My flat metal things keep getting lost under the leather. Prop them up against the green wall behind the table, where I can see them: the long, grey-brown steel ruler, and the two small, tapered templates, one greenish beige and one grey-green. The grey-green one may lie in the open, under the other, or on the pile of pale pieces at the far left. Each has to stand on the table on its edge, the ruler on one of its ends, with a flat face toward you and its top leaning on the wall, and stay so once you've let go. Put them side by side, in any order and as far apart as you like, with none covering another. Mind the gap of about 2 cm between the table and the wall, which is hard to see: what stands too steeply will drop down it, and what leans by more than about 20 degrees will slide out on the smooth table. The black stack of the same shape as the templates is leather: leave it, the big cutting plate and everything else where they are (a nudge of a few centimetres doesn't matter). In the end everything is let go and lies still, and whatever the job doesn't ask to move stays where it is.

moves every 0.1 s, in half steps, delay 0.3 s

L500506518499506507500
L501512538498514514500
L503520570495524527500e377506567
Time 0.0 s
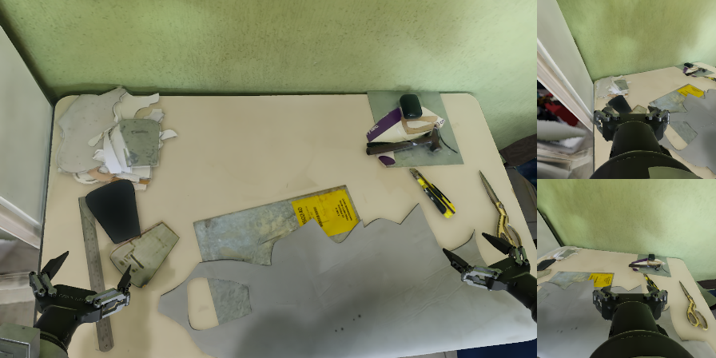C564 R632667307470559575593502536102e635629161 L457670293517559579598498480102e468621146

L500528591493532535500e342498600
L504530605492538539500
L499534607493536541500
L500536609493538541500
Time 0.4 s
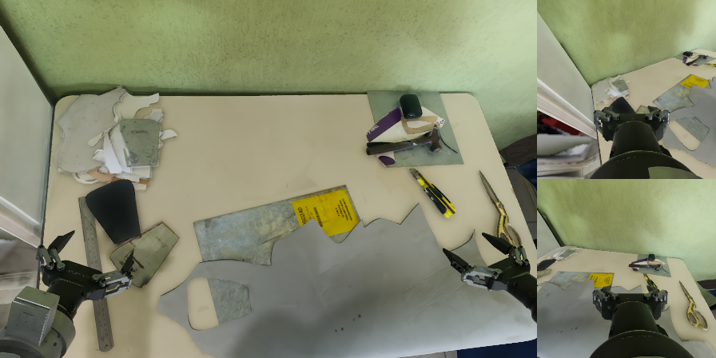C564 R632667307470559575593502536102e635629161 L457673303519564575594511467102e452621156

L495538609492538542500e378424682
L491538609492538544500e401410689
L489536605492538544500
L488532590493540541500
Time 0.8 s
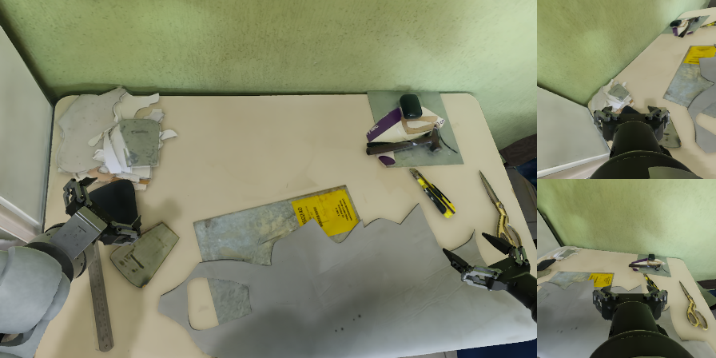C564 R632667307470559575593502536102e635629161 L459679326519573566574534442102e424618187

L494528583492544537500e512534610
L495518563491546531500
L496516542491546527500
L492514533491546527500
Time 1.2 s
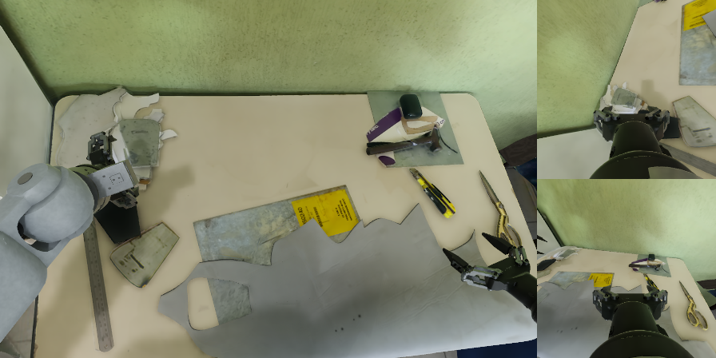C564 R632667307470559575593502536102e635629161 L459686346514581557539549422102e413610218

L496514529490548525500
L496512529492548524500
L494514529492548524500
L495514527491548527500
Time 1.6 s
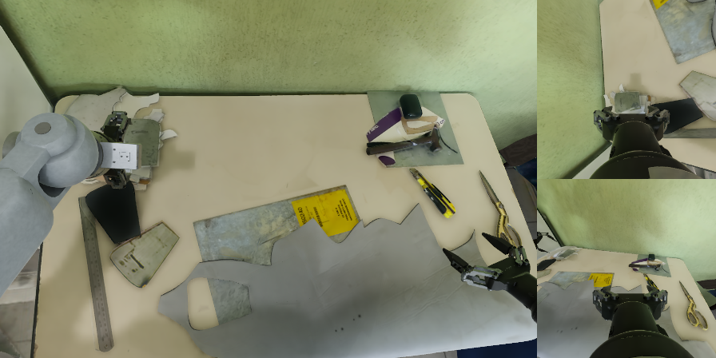C564 R632667307470559575593502536102e635629161 L459689355515587546498547412102e416614233

L494512529491548527500
L496512529490548525500
L494512529490548525500
L495514527490548525500
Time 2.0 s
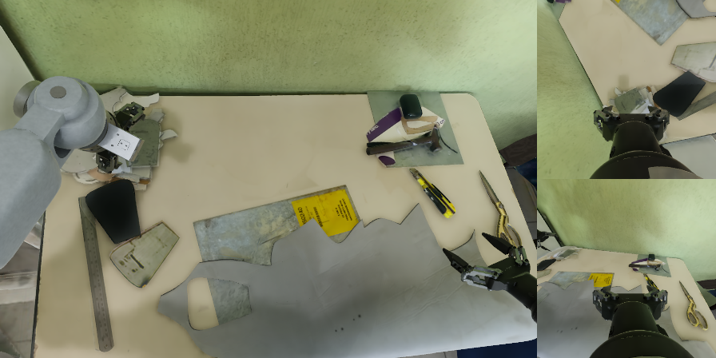C564 R632667307470559575593502536102e635629161 L460692360513593535457537418102e420616245

L496512529490548525500
L495516527490550525500
L495516527492550524500
L495528522491546518500
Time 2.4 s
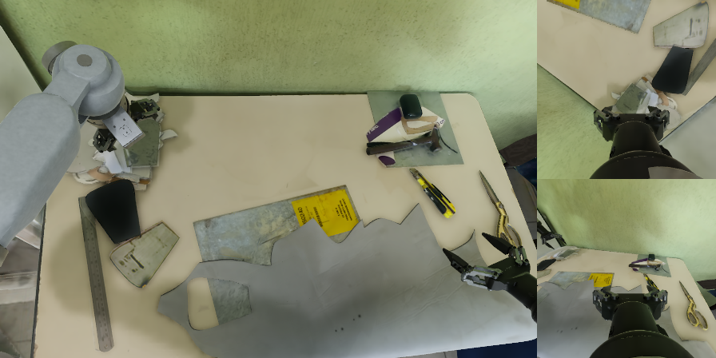C564 R632667307470559575593502536102e635629161 L460695365507597524424521439102e426616258

L496536520489542514500e510332593
L478536513487538515500e530318599
L463534511488536517500e557334599
L456522510492526515500e557376575
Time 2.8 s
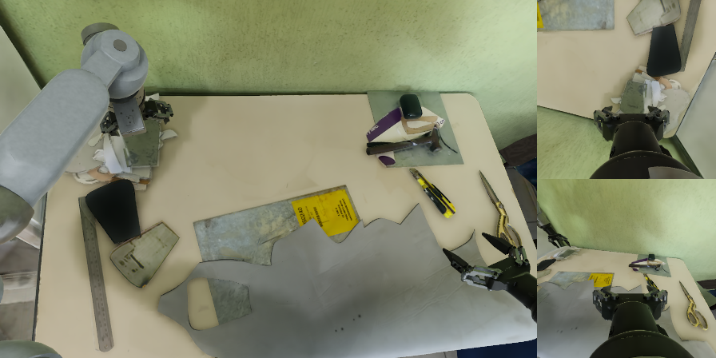C564 R632667307470559575593502536102e635629161 L463699370502598518406507468102e432608271

L450508511495516513500e547418551
L464498509500504509500
L492502502
hold
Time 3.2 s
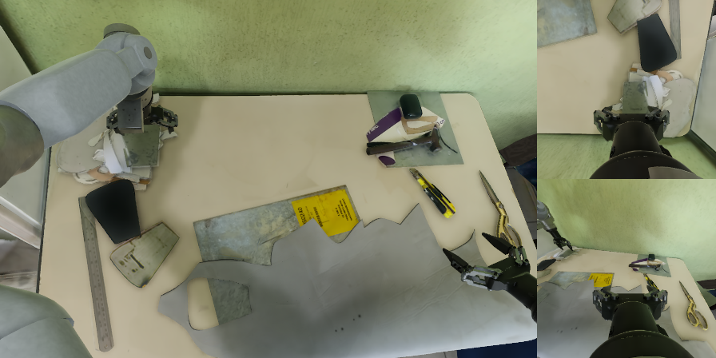C564 R632667307470559575593502536102e635629161 L463705371499599512401500487102e438585285

hold
hold
hold
L501502497
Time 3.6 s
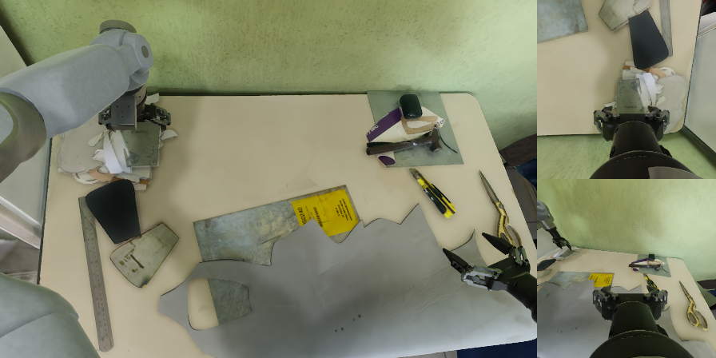C564 R632667307470559575593502536102e635629161 L460705372496599512401498488102e440581287

L501504493499498498500
L501506488
L496504491e511480508
L499506489498498501500e514476511
L498502492
L502506490
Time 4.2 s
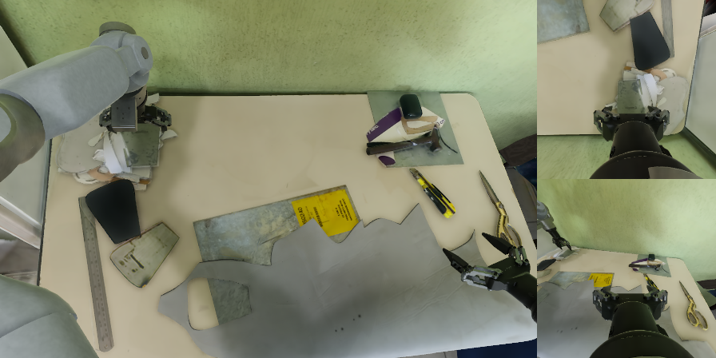C564 R632667307470559575593502536102e635629161 L460706371497599511401499487102e440581287

L501504493
L498504492498498501500e511484508
L497506490e513480509
L500504491498498501500
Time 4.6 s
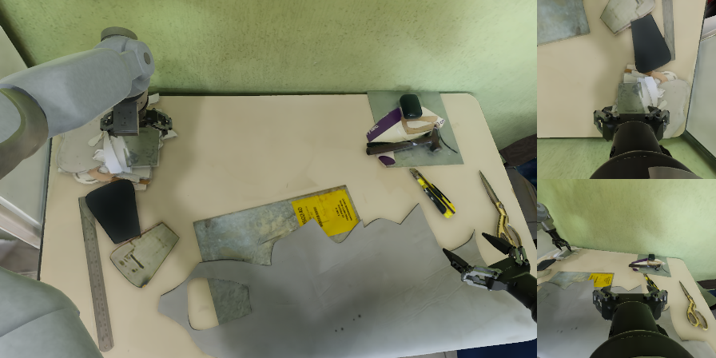C564 R632667307470559575593502536102e635629161 L461707369497599511401498487102e442578288

L501502493
L498504496
L500510496
L500512496e513490509
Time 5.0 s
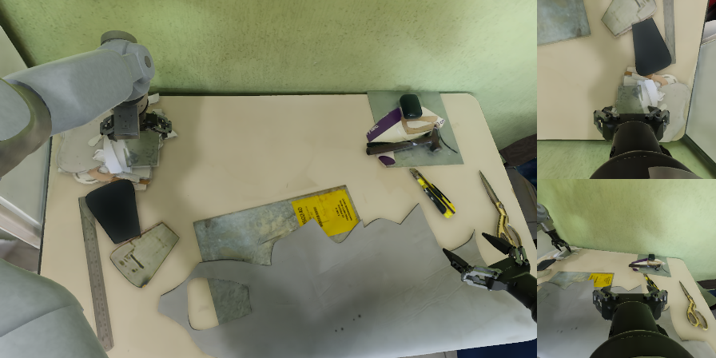C564 R632667307470559575593502536102e635629161 L461708367496599510401498485102e443576289

L500512496e517486512
L497504499
L496502502
L499504503
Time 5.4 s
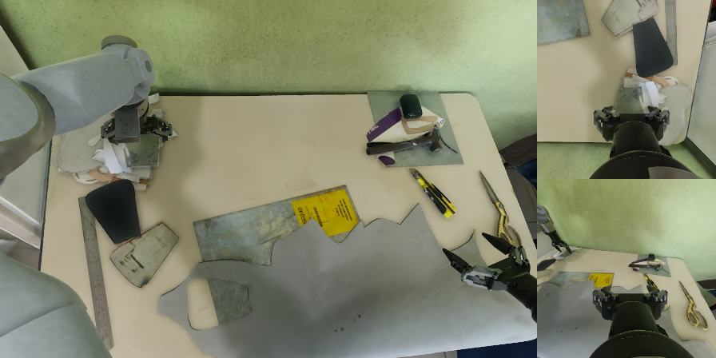C564 R632667307470559575593502536102e635629161 L461710366497600509401498485102e445576290

L499506503
L500506500e516490510
L500506500e519486511
L496502502
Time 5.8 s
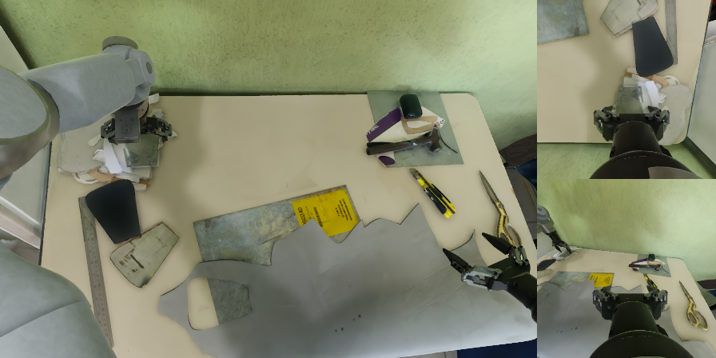C564 R632667307470559575593502536102e635629161 L461711367496599509401498485102e446575291

L496504502
L498504501
L500506500
L500508500e515494508
